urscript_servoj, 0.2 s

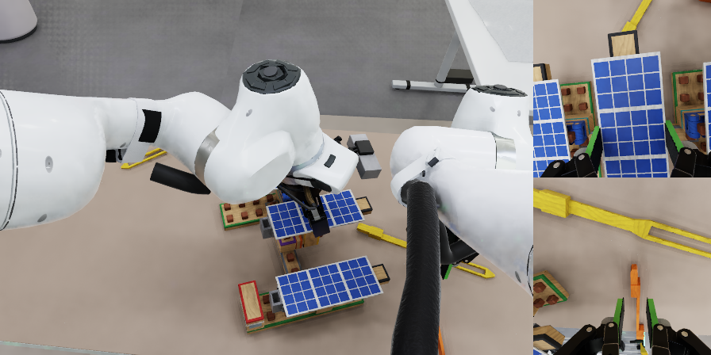R joints -56 -28 67 -139 27 107 -7, 365 -307 68, -29 0 -96, 0 -100 1, 30. L joints -45 9 -3 -114 -5 138 29, 429 -80 125, 10 -23 -97, -95 -32 -2, 72. Camera 7 -29 738, 63 5 -77, 8 -100 0
servoj([-0.9757, -0.4831, 1.1710, -2.4258, 0.4709, 1.8718, -0.1271]) # right
rq_move(167) # right
servoj([-0.7802, 0.1496, -0.0509, -1.9848, -0.0879, 2.4096, 0.5068]) # left
rq_move(47) # left

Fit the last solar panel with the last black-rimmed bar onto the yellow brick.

servoj([-0.7797, 0.1485, -0.0512, -1.9986, -0.0897, 2.4240, 0.5092]) # left
rq_move(161) # left
